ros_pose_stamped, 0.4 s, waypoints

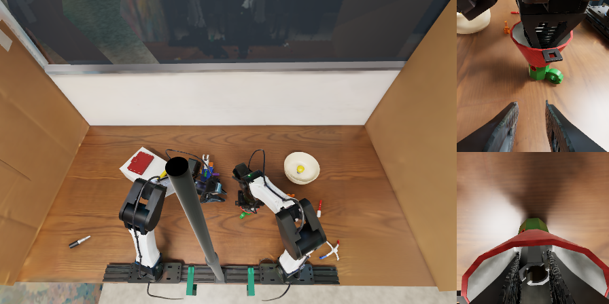R 258 -119 77, 2 -1 -100, 2 -100 1, 28. L 292 -5 88, -16 -87 -46, -98 18 0, 25. Camera -91 -44 1017, 55 2 -83, 1 -100 -1
right_pose: {position: {x: 0.2583, y: -0.1193, z: 0.0771}, orientation: {x: 1.000, y: 0.008, z: 0.009, w: 0.006}}
right_gripper: {position: 0.0277}
left_pose: {position: {x: 0.2916, y: -0.0049, z: 0.0879}, orientation: {x: 0.550, y: -0.655, z: 0.331, w: 0.398}}
left_gripper: {position: 0.0250}

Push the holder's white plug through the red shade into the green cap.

right_pose: {position: {x: 0.2582, y: -0.1193, z: 0.0771}, orientation: {x: 1.000, y: 0.008, z: 0.010, w: 0.007}}
right_gripper: {position: 0.0432}
left_pose: {position: {x: 0.2915, y: -0.0047, z: 0.0880}, orientation: {x: 0.550, y: -0.655, z: 0.331, w: 0.399}}
left_gripper: {position: 0.0257}
